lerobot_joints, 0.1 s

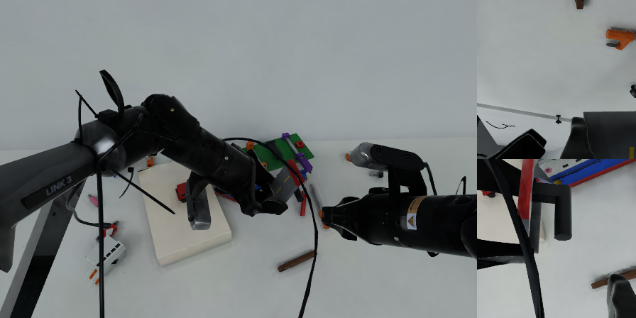R joints 36 72 -45 1 27 34, 275 -103 198, 52 38 -76, 11 -92 -38, 18. L joints -24 106 -81 -48 58 -106, 323 -10 195, 1 -69 -72, 97 17 -15, 52. Camera 37 36 585, 68 1 -73, -1 -100 -3
{"right_j1.pos": 35.6, "right_j2.pos": 72.4, "right_j3.pos": -45.2, "right_j4.pos": 0.8, "right_j5.pos": 26.9, "right_j6.pos": 33.5, "right_grip.pos": 18, "left_j1.pos": -24.2, "left_j2.pos": 105.7, "left_j3.pos": -80.8, "left_j4.pos": -48.5, "left_j5.pos": 57.7, "left_j6.pos": -106.3, "left_grip.pos": 52}

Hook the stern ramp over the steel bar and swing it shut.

{"right_j1.pos": 36.4, "right_j2.pos": 74.1, "right_j3.pos": -46.9, "right_j4.pos": 3.3, "right_j5.pos": 24.8, "right_j6.pos": 33.3, "right_grip.pos": 18, "left_j1.pos": -23.6, "left_j2.pos": 105.5, "left_j3.pos": -78.9, "left_j4.pos": -50.5, "left_j5.pos": 56.1, "left_j6.pos": -105.2, "left_grip.pos": 12}
